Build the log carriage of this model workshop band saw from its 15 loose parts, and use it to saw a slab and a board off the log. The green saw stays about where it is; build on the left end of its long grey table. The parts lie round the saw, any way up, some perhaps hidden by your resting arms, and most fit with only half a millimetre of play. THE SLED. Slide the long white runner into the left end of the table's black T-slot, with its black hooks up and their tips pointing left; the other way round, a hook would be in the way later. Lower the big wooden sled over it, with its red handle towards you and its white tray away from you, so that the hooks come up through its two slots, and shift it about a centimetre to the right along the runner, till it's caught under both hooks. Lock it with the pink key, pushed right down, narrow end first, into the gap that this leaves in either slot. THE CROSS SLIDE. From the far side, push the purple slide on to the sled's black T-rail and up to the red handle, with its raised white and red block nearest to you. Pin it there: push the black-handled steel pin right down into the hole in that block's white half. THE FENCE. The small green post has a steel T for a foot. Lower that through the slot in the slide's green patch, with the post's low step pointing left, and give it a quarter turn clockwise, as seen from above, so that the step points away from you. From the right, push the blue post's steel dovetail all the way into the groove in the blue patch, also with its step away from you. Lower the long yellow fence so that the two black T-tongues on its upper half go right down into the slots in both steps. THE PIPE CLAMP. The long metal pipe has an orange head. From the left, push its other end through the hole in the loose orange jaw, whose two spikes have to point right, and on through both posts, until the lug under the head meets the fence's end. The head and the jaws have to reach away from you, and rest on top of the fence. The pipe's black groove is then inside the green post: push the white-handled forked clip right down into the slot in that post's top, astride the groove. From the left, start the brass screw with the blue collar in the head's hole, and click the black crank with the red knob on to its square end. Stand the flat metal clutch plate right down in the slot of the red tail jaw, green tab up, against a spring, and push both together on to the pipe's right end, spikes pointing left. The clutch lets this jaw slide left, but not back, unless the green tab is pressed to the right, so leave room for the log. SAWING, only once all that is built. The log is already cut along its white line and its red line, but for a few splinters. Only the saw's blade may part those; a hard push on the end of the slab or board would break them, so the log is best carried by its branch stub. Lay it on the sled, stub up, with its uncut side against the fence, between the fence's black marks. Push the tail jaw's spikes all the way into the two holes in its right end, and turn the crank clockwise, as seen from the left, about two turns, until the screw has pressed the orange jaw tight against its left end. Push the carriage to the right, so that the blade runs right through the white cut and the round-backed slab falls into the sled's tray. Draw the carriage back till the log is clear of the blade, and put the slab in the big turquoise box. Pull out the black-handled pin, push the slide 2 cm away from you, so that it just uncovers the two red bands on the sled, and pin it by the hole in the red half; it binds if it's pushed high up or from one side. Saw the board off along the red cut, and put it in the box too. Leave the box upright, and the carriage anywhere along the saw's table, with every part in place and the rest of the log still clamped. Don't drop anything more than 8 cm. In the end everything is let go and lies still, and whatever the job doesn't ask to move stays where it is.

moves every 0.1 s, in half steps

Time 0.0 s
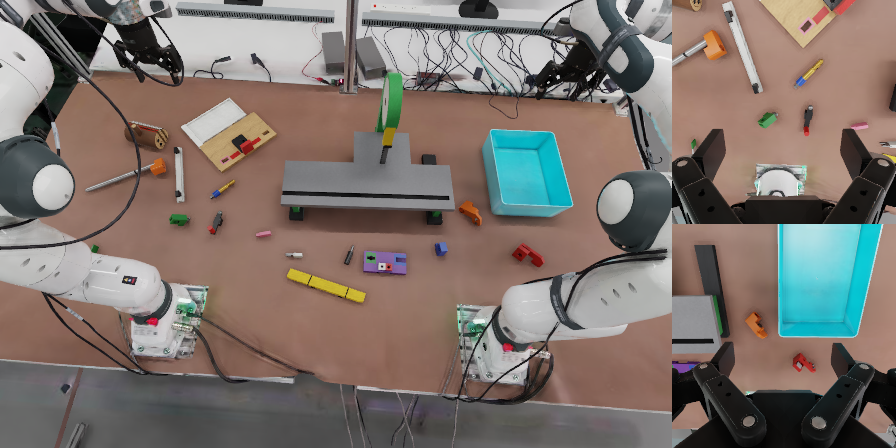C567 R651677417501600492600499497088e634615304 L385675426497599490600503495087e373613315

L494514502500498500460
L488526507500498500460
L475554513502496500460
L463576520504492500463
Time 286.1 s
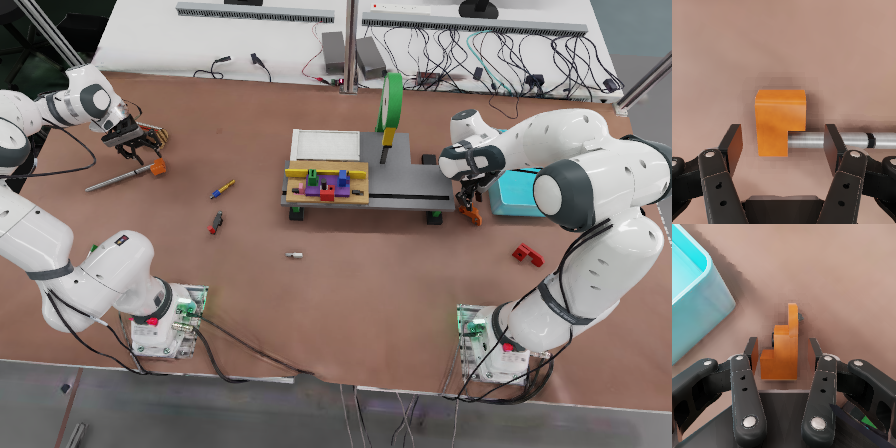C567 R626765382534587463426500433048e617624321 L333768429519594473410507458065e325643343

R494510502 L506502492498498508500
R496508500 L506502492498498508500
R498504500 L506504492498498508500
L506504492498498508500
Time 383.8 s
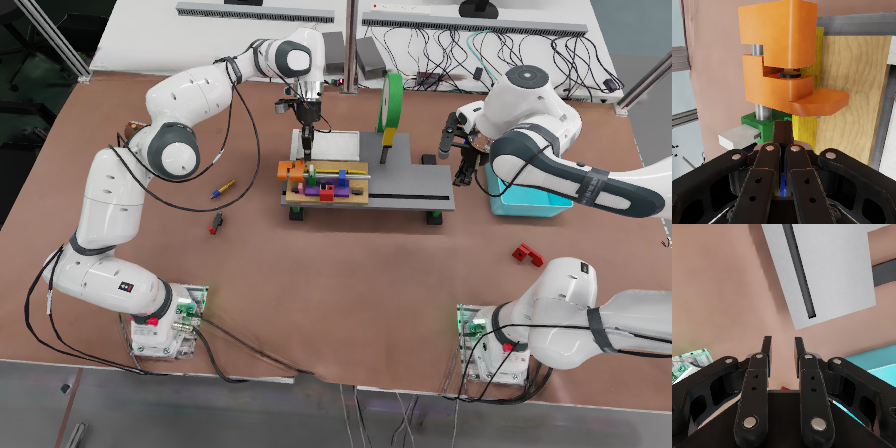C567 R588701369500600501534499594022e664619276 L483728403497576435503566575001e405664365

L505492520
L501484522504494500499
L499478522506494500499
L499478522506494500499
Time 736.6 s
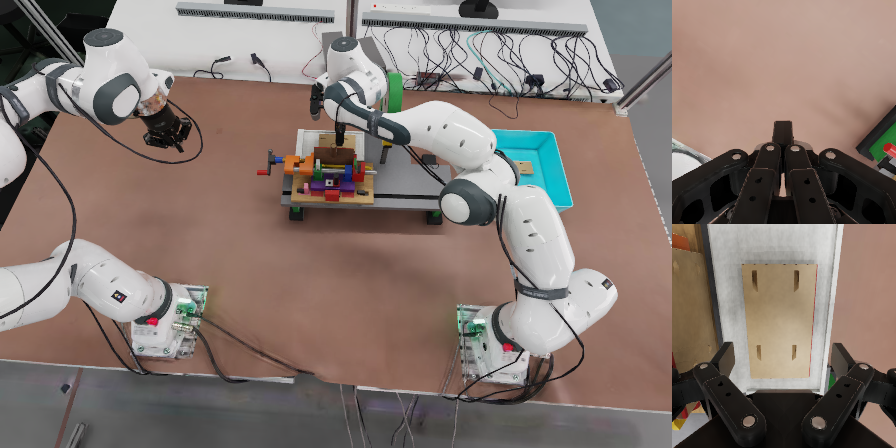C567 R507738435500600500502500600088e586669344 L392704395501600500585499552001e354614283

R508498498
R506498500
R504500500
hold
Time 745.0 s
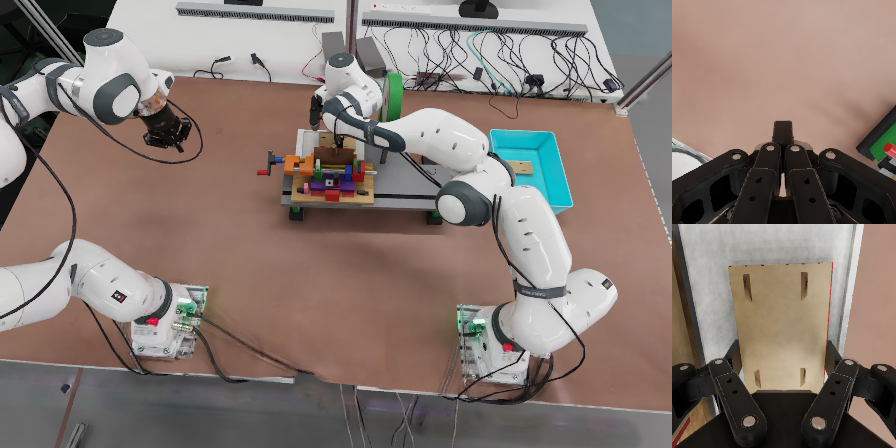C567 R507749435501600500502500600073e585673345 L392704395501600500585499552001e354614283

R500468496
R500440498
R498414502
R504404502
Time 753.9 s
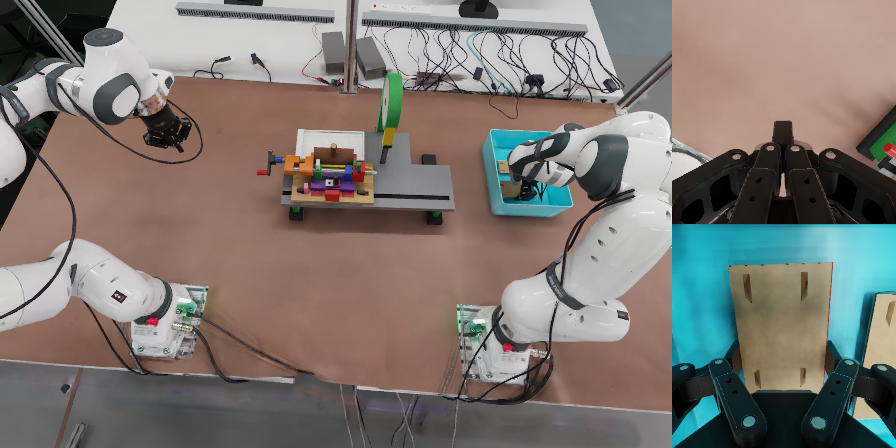C567 R674781406502600502504498600073e644631331 L392704395501600500585499552001e354614282

R500500496500500500514
R502500500500500500514
R502500500500500500514
R500500500500500500509
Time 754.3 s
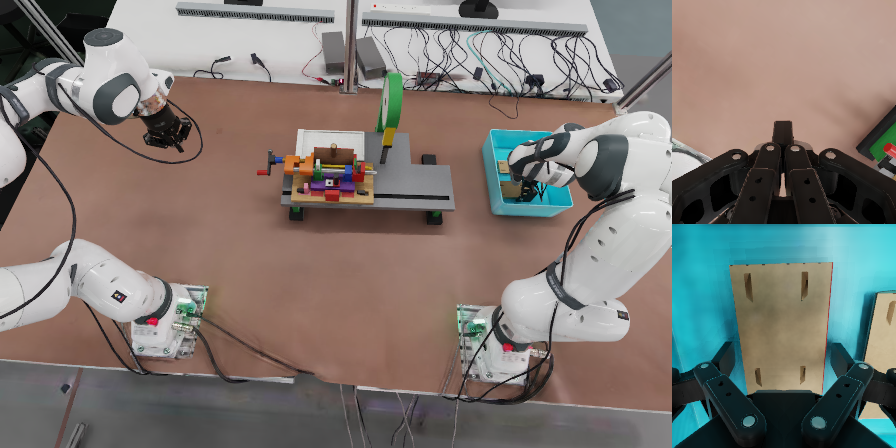C567 R675781406502600502504498600087e644631331 L392704395501600500585499552001e354614282

R500492500
R500486500
R500468500
R500452500
R498428496
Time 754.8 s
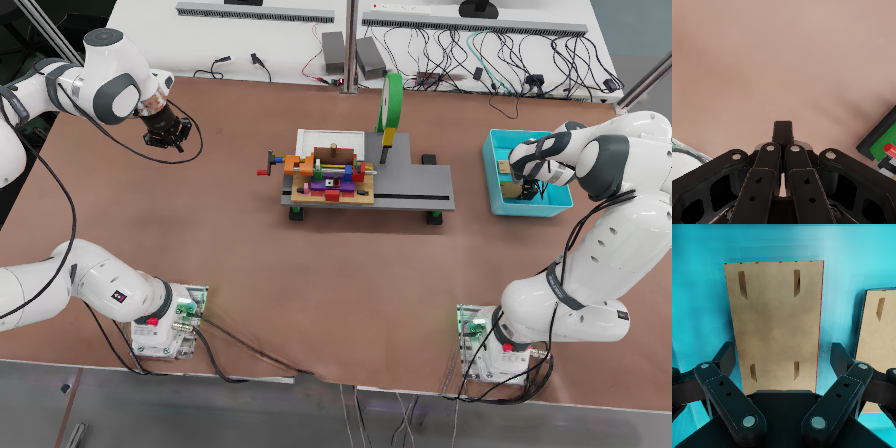C567 R675779408502600503504497600087e644630330 L392704395501600500585499552001e354614282

R498406490
R497394486
R499390482
R499402478
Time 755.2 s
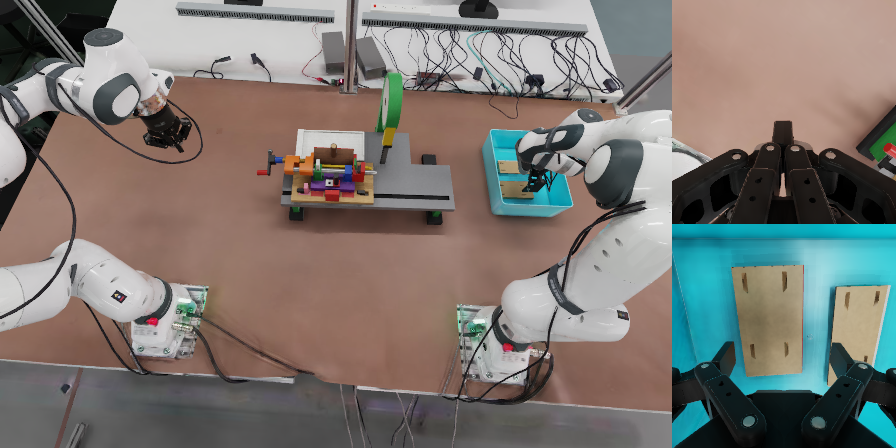C567 R674766409501600505505495600087e642625323 L392704395501600500585499552001e354614282

R501418476494500496500
R501438474494500496500
R501452474494500496500
R501462476494502496500
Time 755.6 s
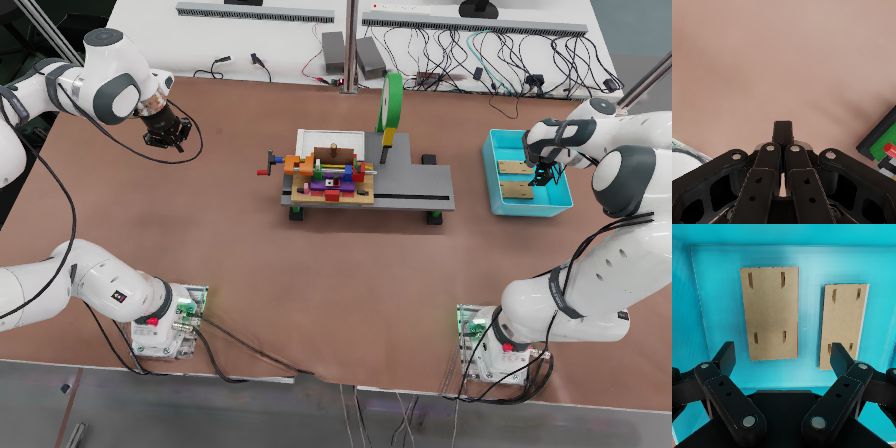C567 R674757409500600505504495600087e641621317 L392704395501600500585499552001e354614282

R501468476494502494500
R501476476494502494500
R501482476494502494500
R501486476494502496500
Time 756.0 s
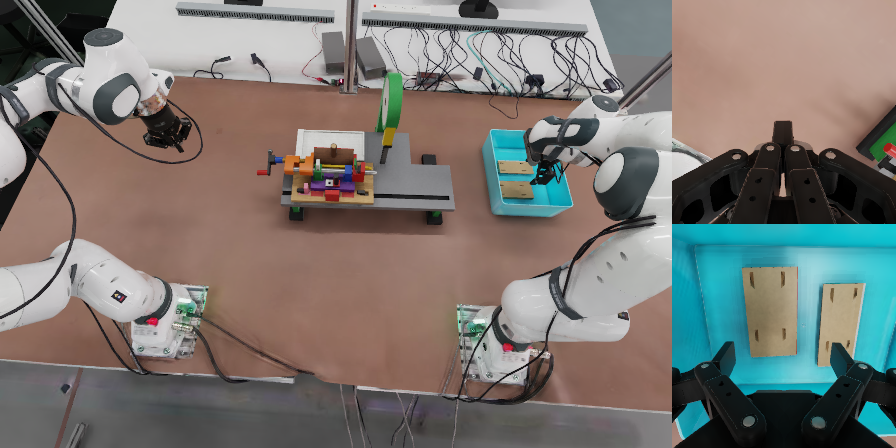C567 R674755409500600505504495600087e641621316 L392704395501600500585499552001e354614282

R501488476494502496500
R501488476494502496500
R501488476494502496500
R501488476494502496500
R499488480494502496500
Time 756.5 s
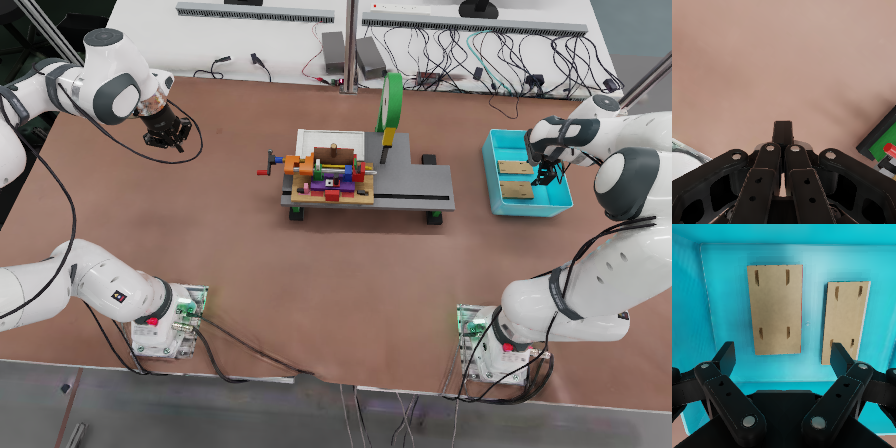C567 R675754408501600503504497600087e641620315 L392704395501600500585499552001e354614282

R497490486
R496496492
R498500496
hold
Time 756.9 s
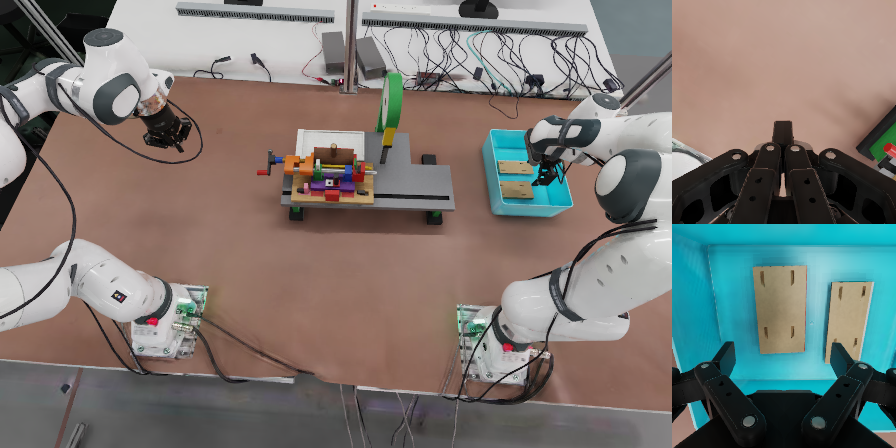C567 R674753407501600502504498600087e641620314 L392704395501600500585499552001e354614282

hold
hold
hold
hold
hold
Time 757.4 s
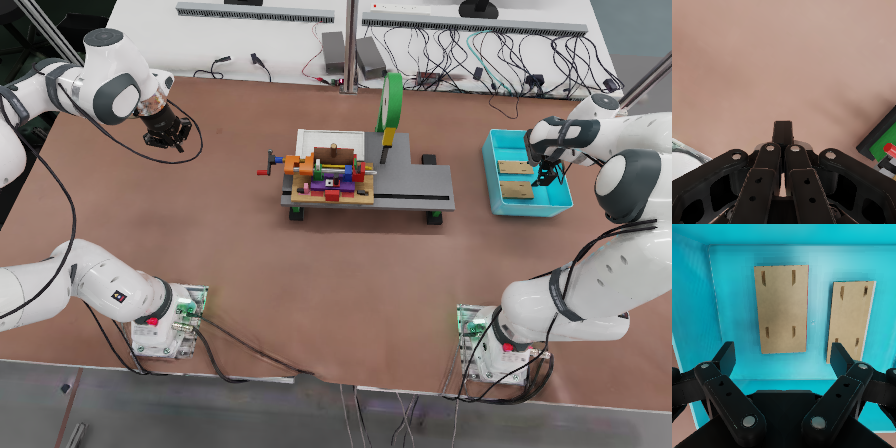C567 R674753406502600502504498600087e640620314 L392704395501600500585499552001e354614282

hold
hold
R502484500 L500500500500500500540
R502468500 L500500500500500500540
R500440500 L500500500500500500540
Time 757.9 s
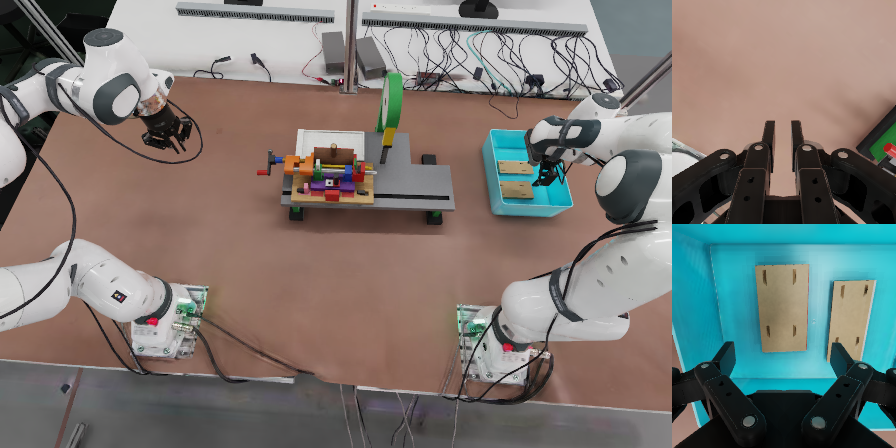C567 R675752406502600501504499600087e640619313 L392704395501600500585499552020e354614282

R500414502 L500500500500500500540
R498396504 L500500500500500500540
R498390506 L500500500500500500540
R500398506 L500500500500500500536
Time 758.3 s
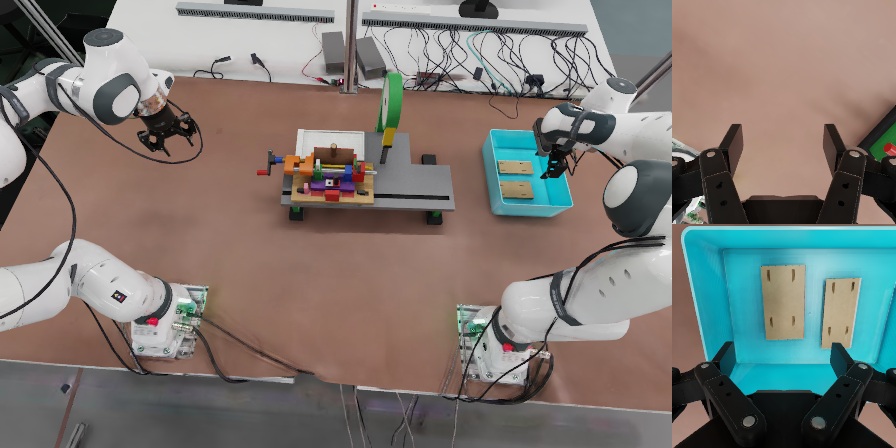C567 R674738406502600501504499600087e639616306 L392704395501600500585499552070e354614282

R500412506 L500500500500500500524
R500430506 L500500500500500500512
R500446506
R500466508
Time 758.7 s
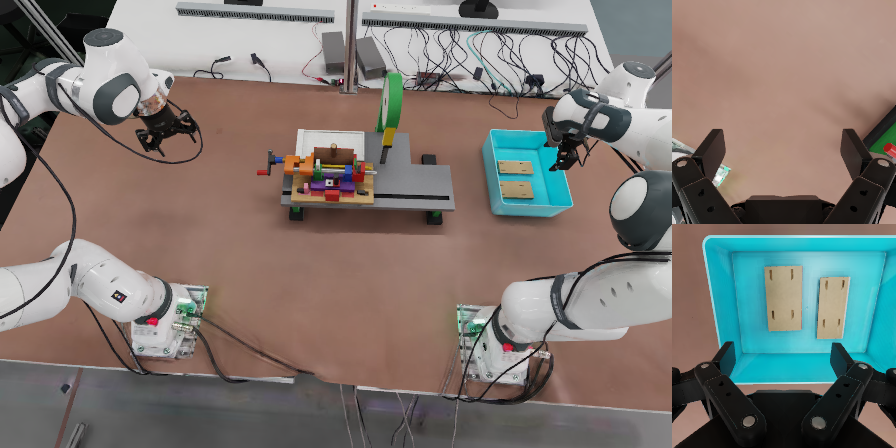C567 R674728405502600502505498600087e638614300 L392704395501600500585499552088e354614282

R500482510
R502492510
R502496510
R502498510
R502496510
R500496510
R500496510
R500496510
R500496510
R500496510
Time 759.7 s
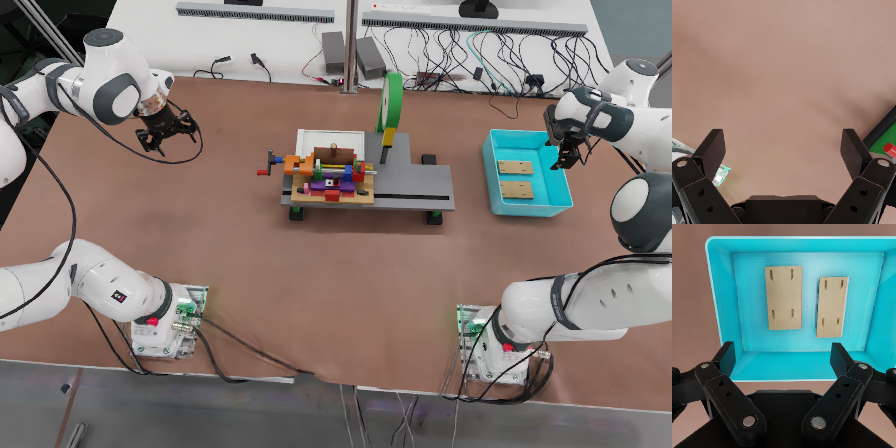C567 R674726405502600502505498600087e638614299 L392704395501600500585499552088e354614282

R502498510
R502500508
R502502508
R502504506
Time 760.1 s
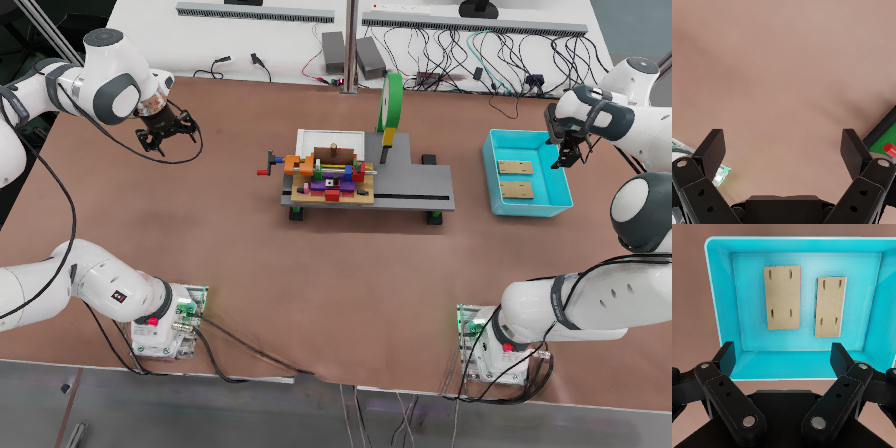C567 R674725406502600502504498600087e638614299 L392704395501600500585499552088e354614282

R502504506
R502506506
R502506506
R502506506
R502506506
R502506506
R502506504
R502504504
R500502502
hold
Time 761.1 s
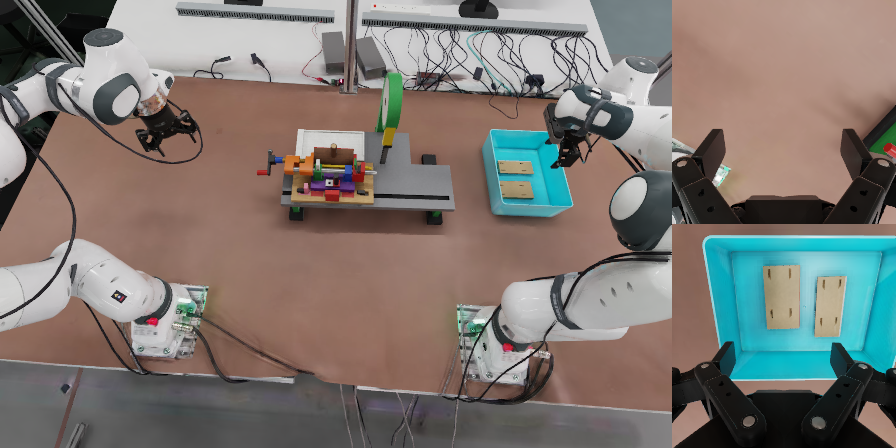C567 R675726406502600502504498600087e638614300 L392704395501600500585499552088e354614282

hold
hold
hold
hold
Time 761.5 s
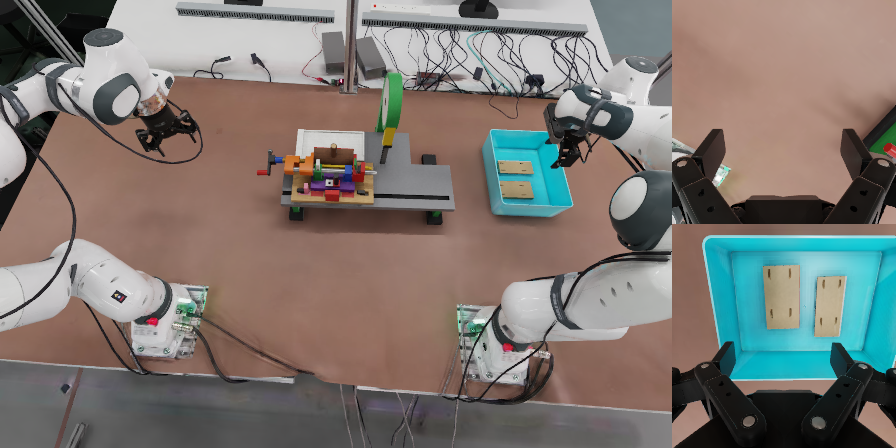C567 R675726406502600502504498600087e638614300 L392704395501600500585499552088e354614282

hold
hold
hold
hold
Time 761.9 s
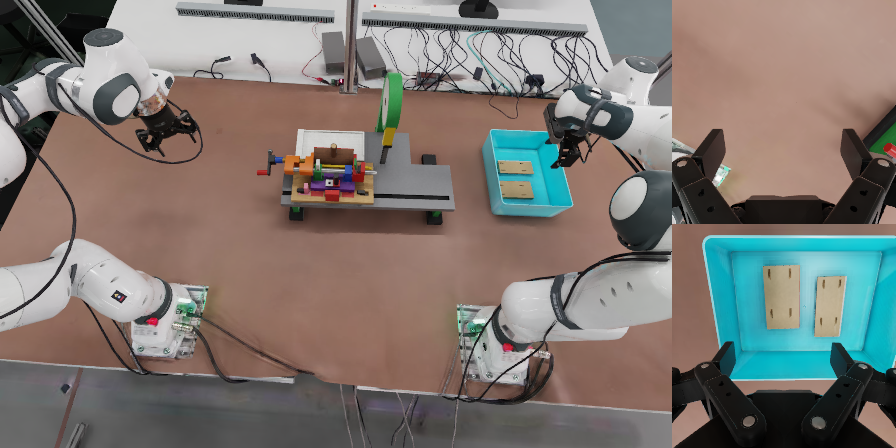C567 R675726406502600502504498600087e638614300 L392704395501600500585499552088e354614282

hold
hold
hold
hold
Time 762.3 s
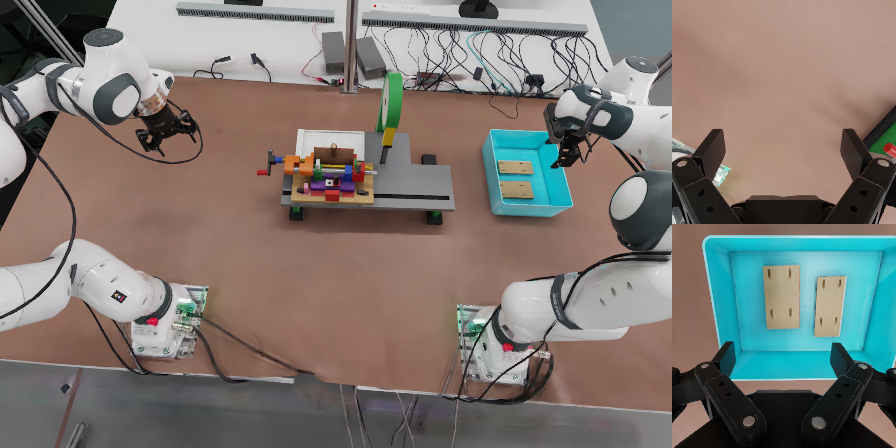C567 R675726406502600502504498600087e638614300 L392704395501600500585499552088e354614282

done
